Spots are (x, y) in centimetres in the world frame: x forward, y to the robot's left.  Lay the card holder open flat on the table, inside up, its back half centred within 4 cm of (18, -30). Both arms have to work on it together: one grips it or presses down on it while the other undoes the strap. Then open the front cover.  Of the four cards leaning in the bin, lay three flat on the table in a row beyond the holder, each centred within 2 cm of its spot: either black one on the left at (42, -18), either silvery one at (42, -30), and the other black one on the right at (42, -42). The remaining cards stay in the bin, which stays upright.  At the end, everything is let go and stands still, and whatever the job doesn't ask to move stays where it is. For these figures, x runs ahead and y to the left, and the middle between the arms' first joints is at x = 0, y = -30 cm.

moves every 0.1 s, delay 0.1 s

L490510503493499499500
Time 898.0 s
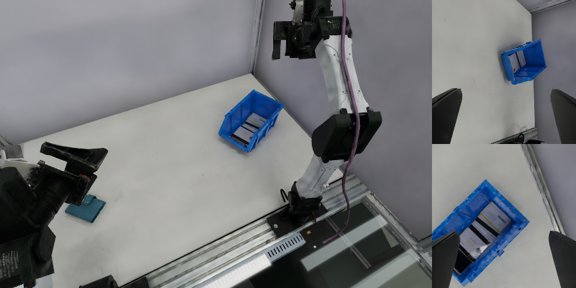C552 R559618438490558581599504510088 L430623335503529596552418523088

L480519505486498499500
L465535509474497498500
L457541511467497498500
L452545511462499498500
L451549508460500498500
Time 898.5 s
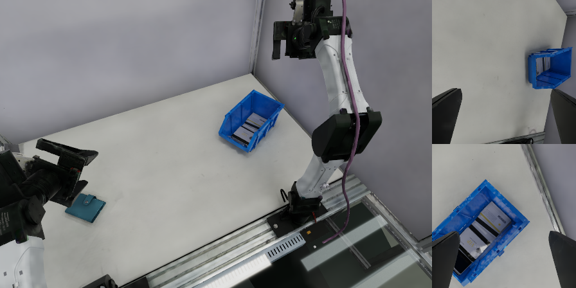C552 R559618438490558581599504510088 L418635339498555583545426550088

L448551505458499499500
L446551503457498499500
L444548501456498500500
L442548501456497500500
L447550497458497500500
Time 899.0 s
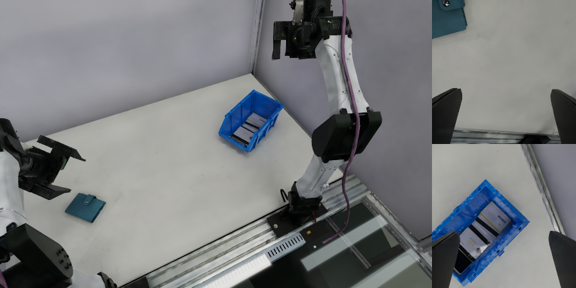C552 R559618438490558581599504510088 L396658348501591541538462584088

L454550493460497499500
L470547488470498500500
L481543486480499500500
L493536484489500501500
L496532488494500501500
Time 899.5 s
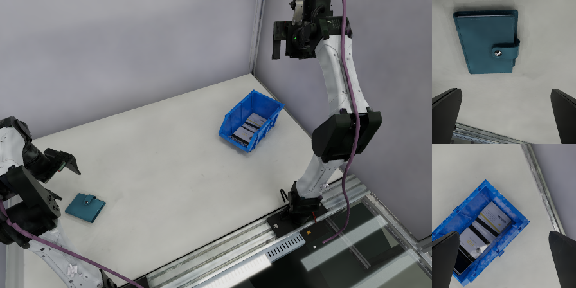C552 R559618438490558581599504510088 L381681350503600503534496594088

L496528493497500502500
L495522497
L495513499
L496507498
L497502497
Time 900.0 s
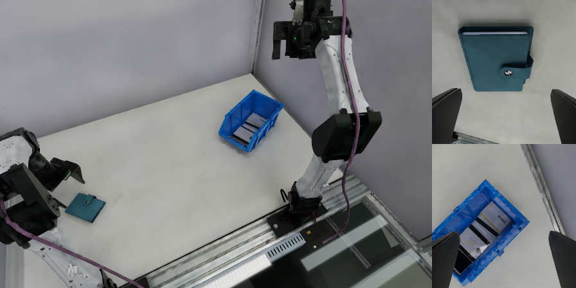C552 R559618438490558581599504510088 L381690348502600500534499594088

L499502495
L500501494
L500501494
L501501494
L501501495
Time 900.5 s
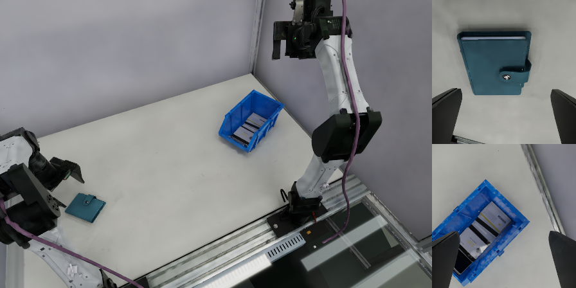C552 R559618438490558581599504510088 L380690349501600501534499594088

L502501495
L501500496
L501500498
L501500498
hold
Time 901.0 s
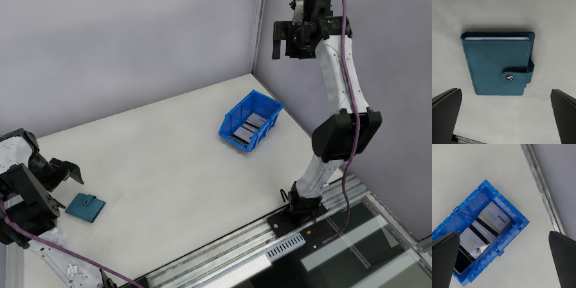C552 R559618438490558581599504510088 L380690348501600500534500594088

hold
hold
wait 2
L498505499498500494500
L495510498496500488500
L492514498495500483500
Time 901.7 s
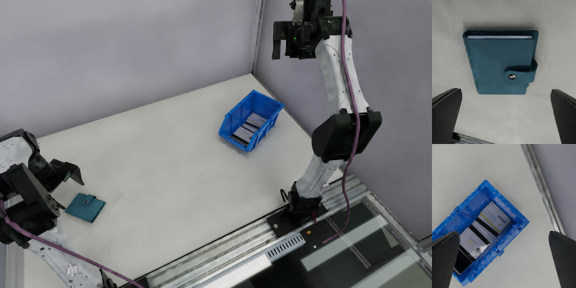C552 R559618438490558581599504510088 L380692347503600497534502594088

L491512500496500480500
L496510501498501483500
L501510503500501486500
L506509504501501491500
L505508506503501495500
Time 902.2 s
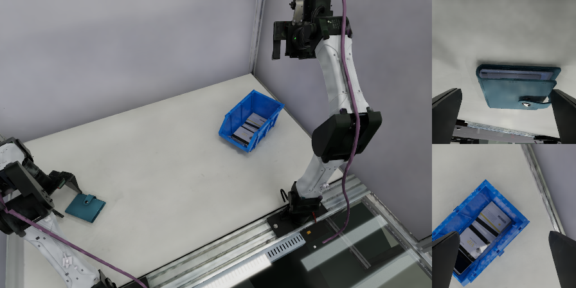C552 R559618438490558581599504510088 L376701344522597488534504594088

L503508507503501498500
L503512507503500498500
L503515507503500498500
L503519507503500498500
L503517507
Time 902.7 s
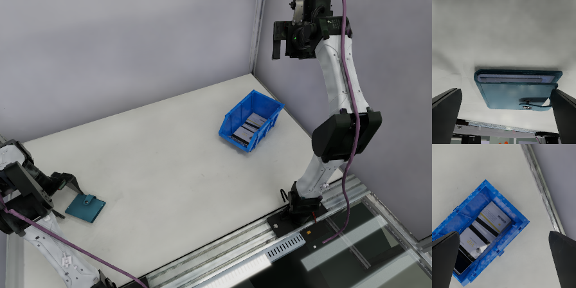C552 R559618438490558581599504510088 L376702344525596489534502594088

L503516506
L503515506
L503515506
L503515506
L503515506
L503515505500500500478
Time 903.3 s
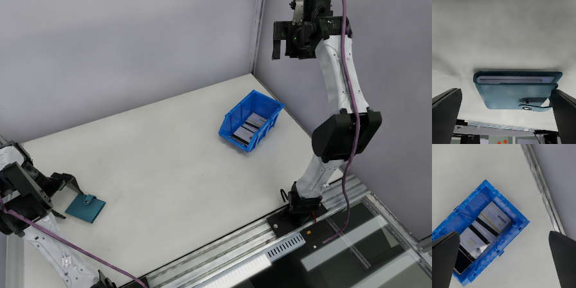C552 R559618438490558581599504510088 L376703344526596490534501594088

L503515505500500500478
L502515504500500500484
L500514499
L500513499
L500513499
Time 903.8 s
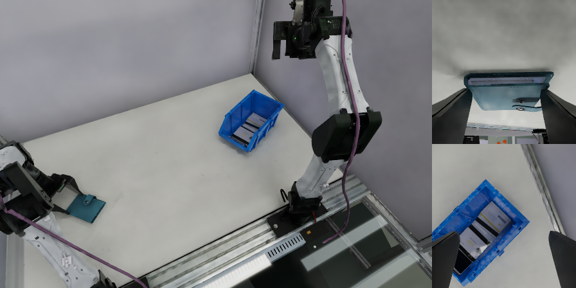C552 R559618438490558581599504510088 L377703346527596493534497594068

L500501499
L500490499
L500484499
L499479500
L499481500
L499482500
L500483501
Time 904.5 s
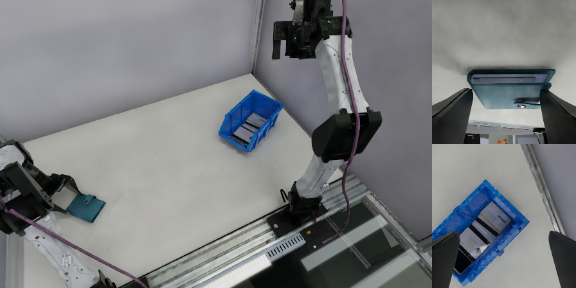C552 R559618438490558581599504510088 L377702345527596491534499594067

L500483503
L500485504
L501488504
L502492503
L502494502
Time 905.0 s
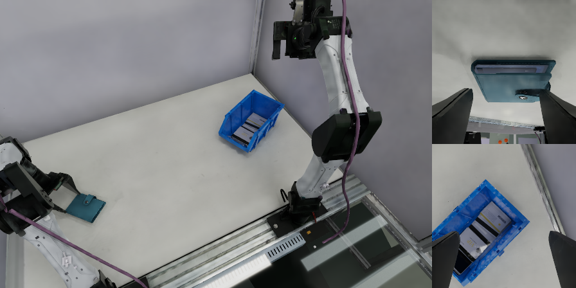C552 R559618438490558581599504510088 L376700345526596490534500594067

L501495503
L499496502
L499496502
L499496502
L499496502
L499496502
L499497502
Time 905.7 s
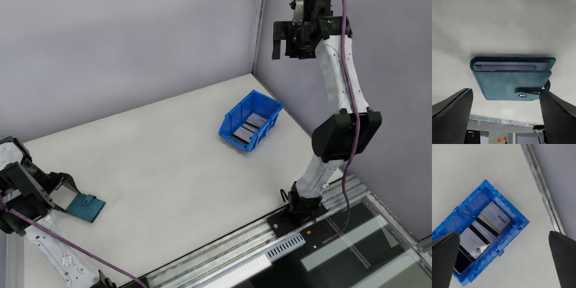C552 R559618438490558581599504510088 L377699345526596490534501594067

L499498501
hold
hold
L500502501
L499502501
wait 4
L502503501500500500516
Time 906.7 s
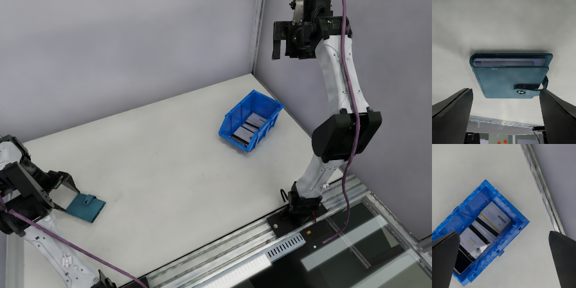C552 R559618438490558581599504510088 L377698345525596491534500594067

L504504503499500500516
L504506503499500500517
L505508502499500499506
L504510500
L503512499
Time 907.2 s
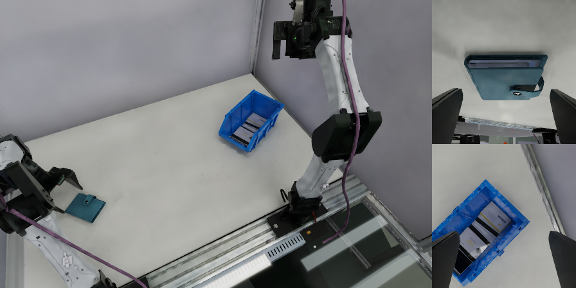C552 R559618438490558581599504510088 L377698347524597492534499594087

L504512497
L505511496497500498500
L506510495497500498500
L506509495497500498500
L506509495497500498500
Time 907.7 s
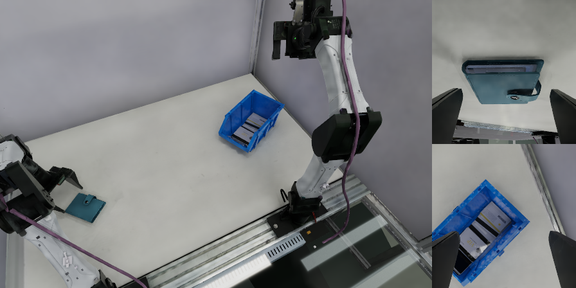C552 R559618438490558581599504510088 L376699348523597493534499594087

L506508495497500498500
L505506496497500498500
L503504497
L501503498
L501503498
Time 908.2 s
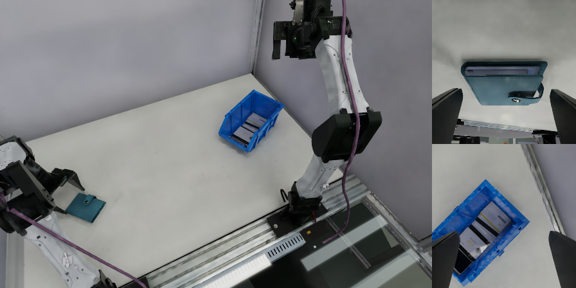C552 R559618438490558581599504510088 L378700347524597492534500594087

L500503498
L501503498
L500503498
L500503498
L500503498
L500502498
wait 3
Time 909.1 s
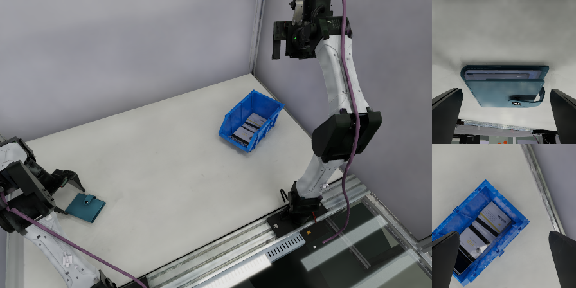C552 R559618438490558581599504510088 L378702346525596490534500594087

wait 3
L499502500
L499506500
L499509500
L499513501
L498515501
L498517502
L498514501
L498510502
